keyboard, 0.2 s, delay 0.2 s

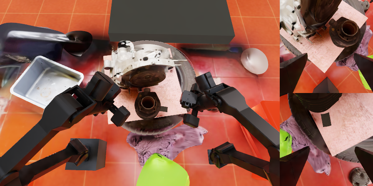R 214 698 202, -33 94 12, 33 0 94, 86. L -91 582 191, 34 87 36, 74 -1 -67, 86. Camera 1007, 1 93 36, 100 -1 0

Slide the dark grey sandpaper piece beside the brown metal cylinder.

esc
